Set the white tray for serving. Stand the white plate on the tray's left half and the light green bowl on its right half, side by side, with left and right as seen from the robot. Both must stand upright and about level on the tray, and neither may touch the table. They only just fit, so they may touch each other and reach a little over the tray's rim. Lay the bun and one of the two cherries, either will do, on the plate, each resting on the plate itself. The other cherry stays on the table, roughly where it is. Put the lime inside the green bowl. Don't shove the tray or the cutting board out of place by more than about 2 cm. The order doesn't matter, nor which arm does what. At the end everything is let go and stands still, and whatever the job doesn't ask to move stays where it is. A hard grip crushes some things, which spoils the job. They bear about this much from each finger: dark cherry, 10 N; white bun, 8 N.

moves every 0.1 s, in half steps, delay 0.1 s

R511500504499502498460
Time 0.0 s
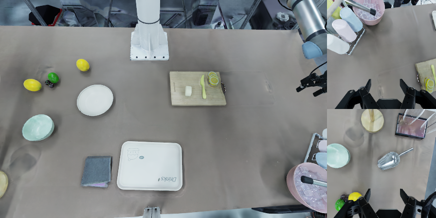C565 R291653330492600505402493482088 L680648345487599492402488519087

R520500511499506498460
R550502524499512492460
R578504538498520490490
R614506555497530484460
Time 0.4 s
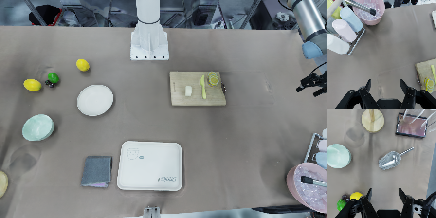C565 R293653331493600505401494485074 L680648345487599492402488519087

R644508570497538479466
R664510581496544476481
R678510588495548474484
R684510592496550471487
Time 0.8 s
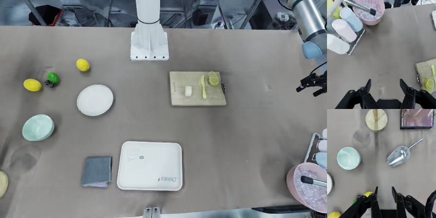C565 R308654338501600504400501499042 L680648345487599492402488519087

R687512593495552469495
R690512594493550470500
R690514596492550473500
R693516597491548474500
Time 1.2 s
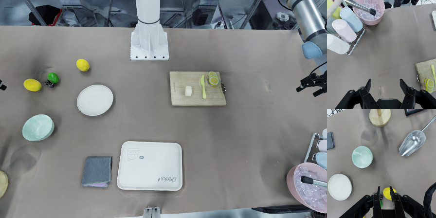C565 R331656349513599499403513520033 L680648345487599492402488519087

R694518599490546476500
R693520597487546475500
R693522597485546476500
R692526595485548476500
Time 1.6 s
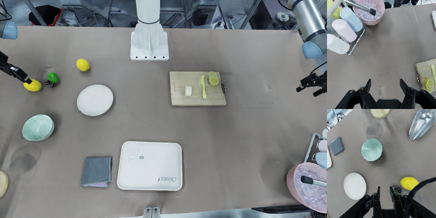C565 R353659360522597491410523537033 L680648345487599492402488519087

R691530593484550474500
R678538583484552474500
R668544575484552474500
R643560557487540480500
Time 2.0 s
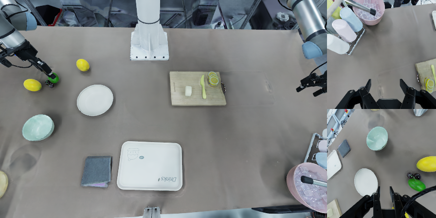C565 R376663371527594480422534552033 L680648345487599492402488519087

R624574544491528484500
R593580527495516489500
R568582512498508495500
R545570502
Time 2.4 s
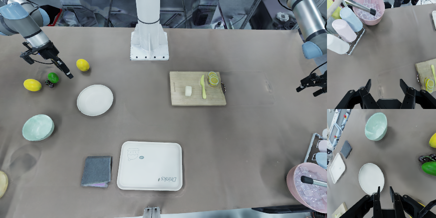C565 R391671376530591472432541561033 L680648345487599492402488519087

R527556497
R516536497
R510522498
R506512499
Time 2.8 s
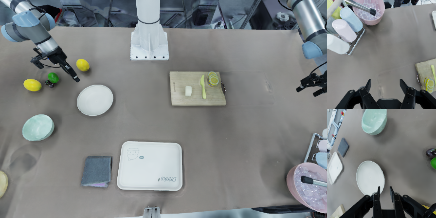C565 R395679376531591471433542561033 L680648345487599492402488519087

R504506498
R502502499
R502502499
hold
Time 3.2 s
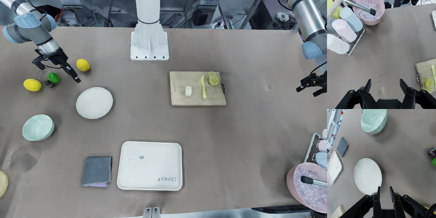C565 R395680376531591471433542561033 L680648345487599492402488519087

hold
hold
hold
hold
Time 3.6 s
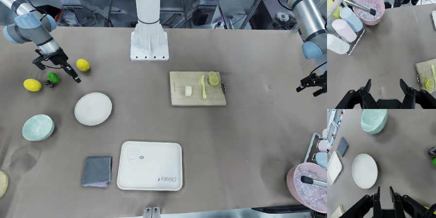C565 R395680376531591471433542561033 L680648345487599492402488519087

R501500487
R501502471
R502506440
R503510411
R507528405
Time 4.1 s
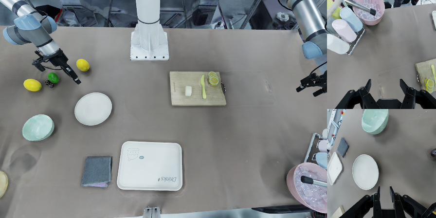C565 R396680373531591471433542561033 L680648345487599492402488519087

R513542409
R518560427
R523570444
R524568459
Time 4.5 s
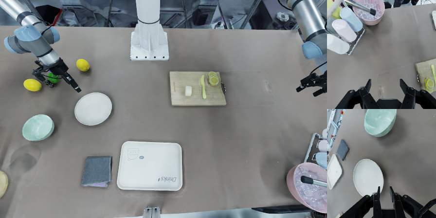C565 R397685363531591471433542562033 L680648345487599492402488519087

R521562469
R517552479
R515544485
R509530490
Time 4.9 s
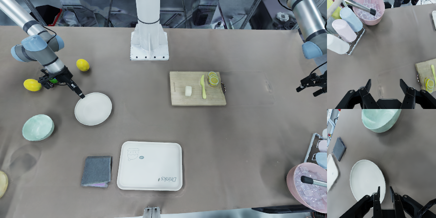C565 R400692359531591471433542561033 L680648345487599492402488519087

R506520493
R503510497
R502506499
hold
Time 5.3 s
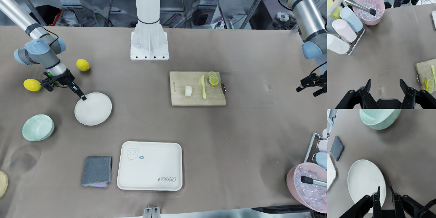C565 R401695358531591471433542561033 L680648345487599492402488519087

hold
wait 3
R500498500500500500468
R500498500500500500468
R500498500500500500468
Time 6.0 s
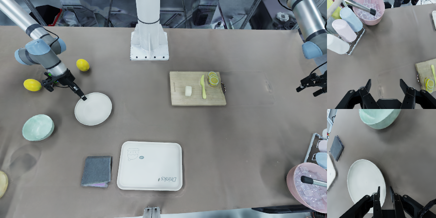C565 R401695358531591471433542561033 L680648345487599492402488519087

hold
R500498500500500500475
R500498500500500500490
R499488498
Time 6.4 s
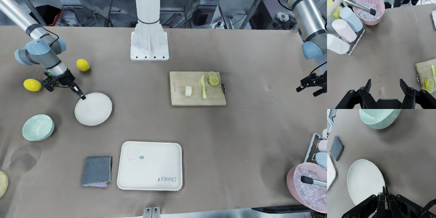C565 R401695358531591471433542561004 L680648345487599492402488519087

R499478498
R502454495
R507432490
R514410487
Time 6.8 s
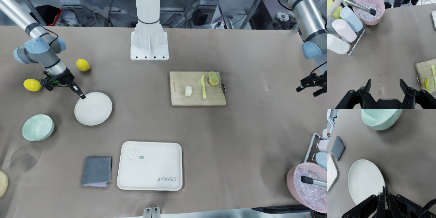C565 R401693358531591471433542561004 L680648345487599492402488519087

R517394484
R518398486
R516404486
R512426488
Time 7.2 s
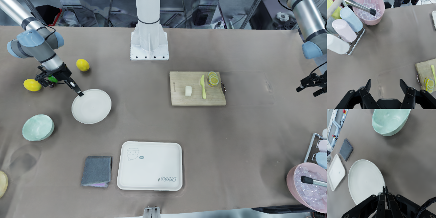C565 R403681356531591471433542561004 L680648345487599492402488519087

R509444492
R506464493
R503478497
R501488497
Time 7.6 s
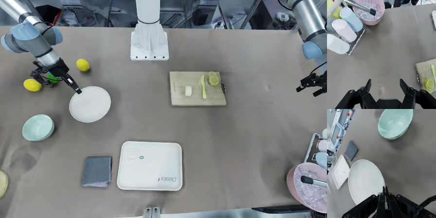C565 R405674355531591471433542562004 L680648345487599492402488519087

R501494497
hold
hold
hold
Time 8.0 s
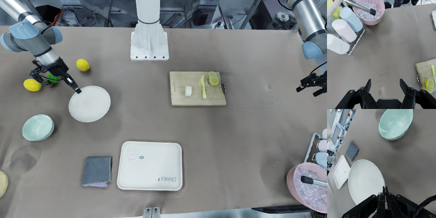C565 R405673355531591471433542562004 L680648345487599492402488519087

R511500491
R521500484
R550500465500504500496
R576500445
R613500420500508500496
R643498398499510498496
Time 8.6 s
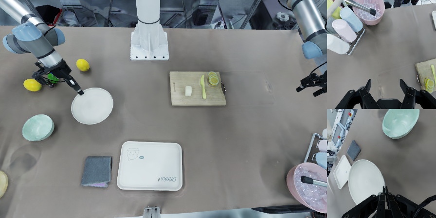C565 R410672351531591471434542562004 L680648345487599492402488519087

R665498384497510499496
R678496374497512499496
R685496369497512499496
R690494365498512501496
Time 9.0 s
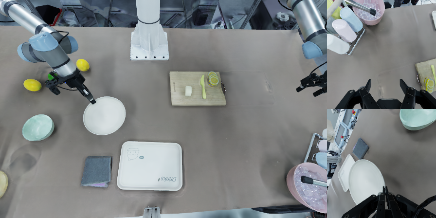C565 R429672338530590469437543564004 L680648345487599492402488519087

R691494364498512501496
R691494364498512501496
R691494364498512501496
R691494364499512498497
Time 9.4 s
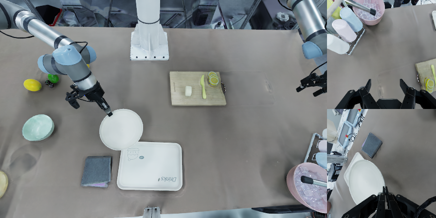C565 R451672322528590467440543567004 L680648345487599492402488519087

R691494364499514498497
R693496363499514498497
R686502371497514499497
R679510376497514499497
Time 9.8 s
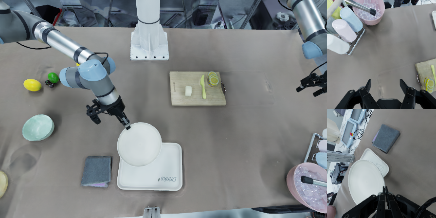C565 R474672305527590465443544570004 L680648345487599492402488519087

R656526392498512501497
R636542406498508501497
R599556433
R571570458
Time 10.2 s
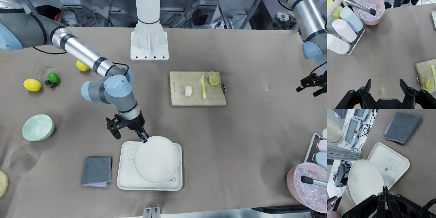C565 R493674291525589463447545572004 L680648345487599492402488519087

R544564476
R526556489
R514540498
R509526500
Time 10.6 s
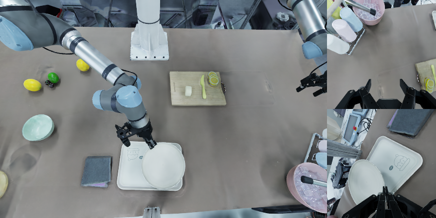C565 R499681287525589463447545572004 L680648345487599492402488519087

R506514504
R504508505
R504506505
R503504503
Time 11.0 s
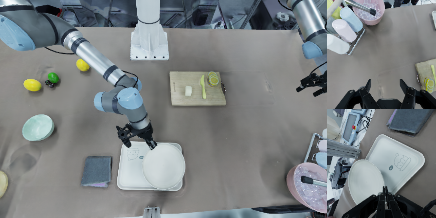C565 R500683287525589463447545572004 L680648345487599492402488519087

R503504503
R503502503
hold
hold
hold
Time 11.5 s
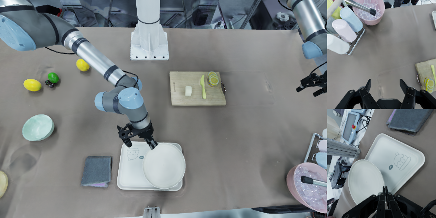C565 R500684287525589463447545572004 L680648345487599492402488519087

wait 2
R500510500
R501522502
R502538504
R502552504
R502552504
R501548502
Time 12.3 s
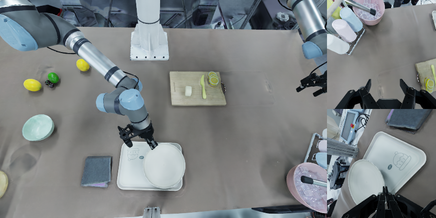C565 R501688288525589463447545572004 L680648345487599492402488519087

R501540502
R500532500
R500522500
R500514500
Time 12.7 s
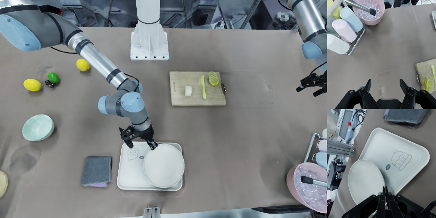C565 R501693288525589463447545572004 L680648345487599492402488519087

R500510500500500500515
R500506500500500500515
R498504501500500500515
R498502501500500500515
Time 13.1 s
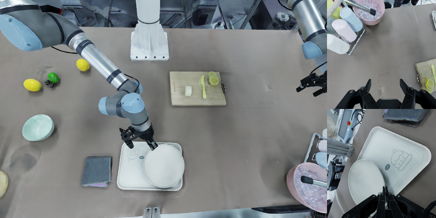C565 R501694288525589463447545572006 L680648345487599492402488519087

R498500501500500500511
hold
hold
R497486503
R493474505
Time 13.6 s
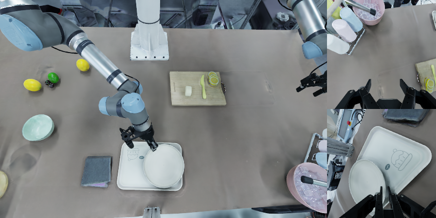C565 R501694288525589463447545572019 L680648345487599492402488519087

R488438512
R484402518
R461366526
R441340535
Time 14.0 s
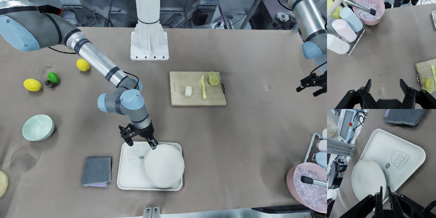C565 R501688290525589463447545572019 L680648345487599492402488519087

R401350543503502501514
R367366550503502501514
R327400554505502502514
R297430556505502502514
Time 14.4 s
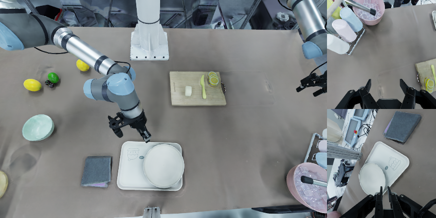C565 R491671294525590463448544573022 L680648345487599492402488519087

R279452558506502504507
R268466558506502504500
R263474558506504504500
R261478559506504504500
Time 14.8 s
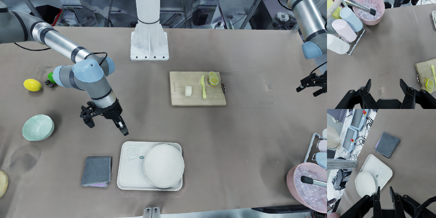C565 R466664301523591465448542574033 L680648345487599492402488519087

R261482559506504504500
R261484559506504504500
R260488559506502504500
R261490559506502504500
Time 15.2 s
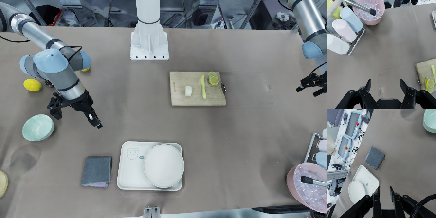C565 R437662308521592468448539576033 L680648345487599492402488519087

R261492559506502504500
R261494559506502504500
R261498559506502504500
R261500559506502504500
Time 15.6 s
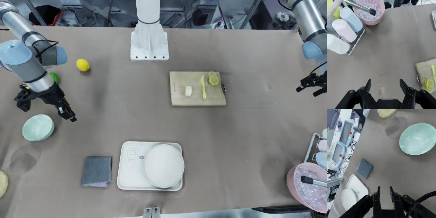C565 R409661315519593470448536578033 L680648345487599492402488519087

R262502560506504504500
R262504560508504503500
R272508558508504503500
R281512554508502503500
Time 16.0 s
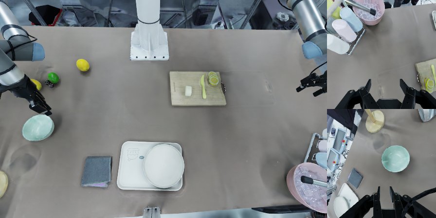C565 R380662322517594472448533579033 L680648345487599492402488519087

R306522546506502504500
R327532539505502502500
R371546524
R406556510
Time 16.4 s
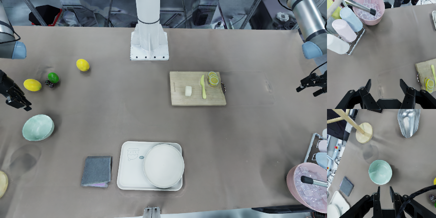C565 R357664328516595475449530580033 L680648345487599492402488519087

R444554501
R468548497
R483534496
R492522497
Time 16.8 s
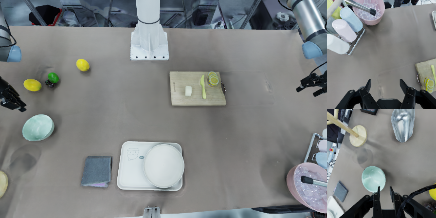C565 R348670329516596475449529581033 L680648345487599492402488519087

R498512496
R499506498
hold
hold
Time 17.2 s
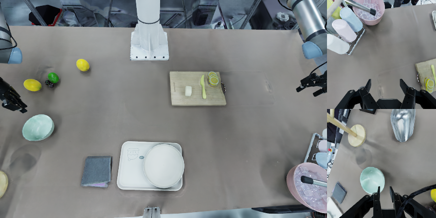C565 R348672329516596475449529581033 L680648345487599492402488519087

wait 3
R501508497
R502518495
R506542489
R510562483
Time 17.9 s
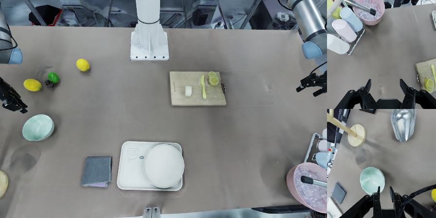C565 R348673328516596475449529581033 L680648345487599492402488519087

R512574482
R513578479
R512570482
R511560484
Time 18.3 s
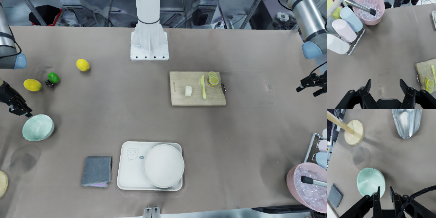C565 R349681326516596475449529581033 L680648345487599492402488519087

R508548488
R505538491
R504526494
R503516497
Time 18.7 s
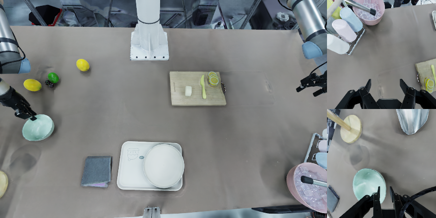C565 R350687324516596475449529581033 L680648345487599492402488519087

R502510499
R500504500
hold
hold
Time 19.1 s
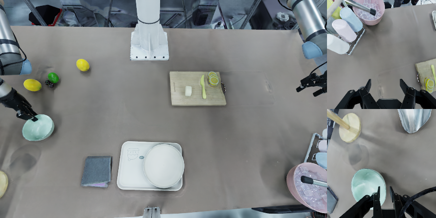C565 R350689324516596475449529581033 L680648345487599492402488519087

hold
hold
R500498500500500500468
R500498500500500500468
R500498500500500500468
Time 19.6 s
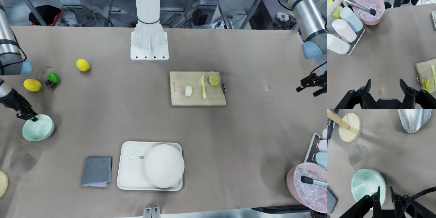C565 R350689324516596475449529581033 L680648345487599492402488519087

hold
R500498500500500500476
R500500500500500500490
R500490500
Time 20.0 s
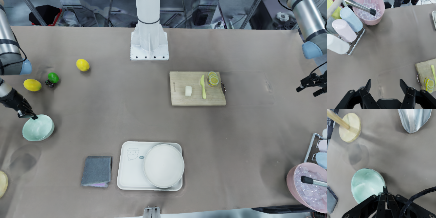C565 R350689324516596475449529581002 L680648345487599492402488519087

R500480500
R505454498
R511430495
R516410493
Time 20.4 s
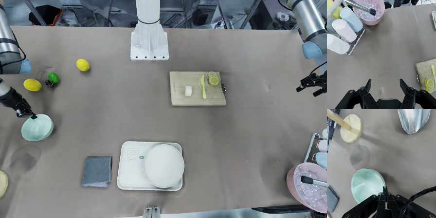C565 R351686324516596475449529581002 L680648345487599492402488519087

R523394492
R523398492
R523406492
R517426495
